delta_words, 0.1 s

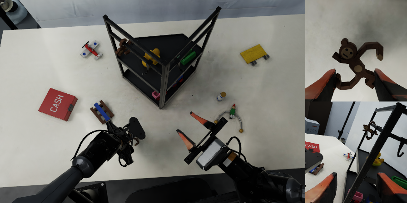R 95 618 135, -71 8 70, 63 -37 68, 58. L -110 814 111, 9 99 14, 50 8 -86, 52. Camera 874, -1 95 31, 100 1 0

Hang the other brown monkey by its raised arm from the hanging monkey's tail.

R right 0 open 1 L right 14 up 14 away 32 tipaway 9 ccw 8 tipright 8 close 6
